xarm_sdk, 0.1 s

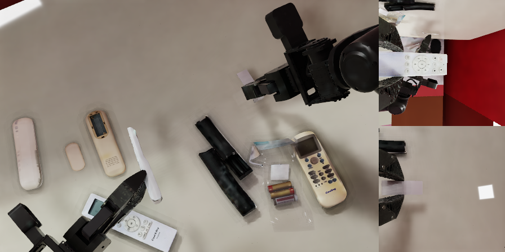R 466 -254 76, 35 27 -90, 15 -96 -23, 24. L 352 16 192, 43 -90 0, 0 0 100, 40. Camera 154 16 1181, 25 -10 -96, -38 -92 0
right.set_servo_cartesian([465.8, -254.0, 76.1, -166.0, -21.9, 3.7])
right.set_gripper_position(215)
left.set_servo_cartesian([352.2, 16.3, 191.8, 90.0, 0.3, 25.5])
left.set_gripper_position(363)

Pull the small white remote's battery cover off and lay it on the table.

right.set_servo_cartesian([486.2, -276.7, 63.8, -175.6, -21.8, 7.8])
right.set_gripper_position(118)
left.set_servo_cartesian([352.1, 16.3, 191.9, 90.0, 0.2, 25.5])
left.set_gripper_position(0)
